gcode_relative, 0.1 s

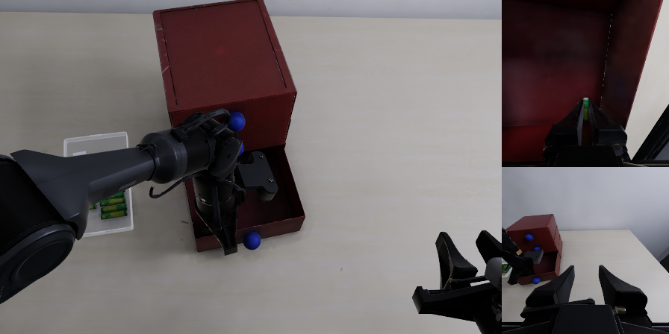R 175 -286 244, 91 8 -41, 8 -100 -2, 41. L 265 2 22, -13 -6 -99, -94 -32 14, 9. Camera 14 -19 722, 46 -3 -89, 3 -100 5

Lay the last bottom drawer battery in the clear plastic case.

T1 G91 G1 X0.0 Y0.0 Z0.0 A0.0 B0.0 C0.0 S42.0
T2 G91 G1 X-2.0 Y0.0 Z18.4 A-1.1 B-0.4 C0.0 S0.0
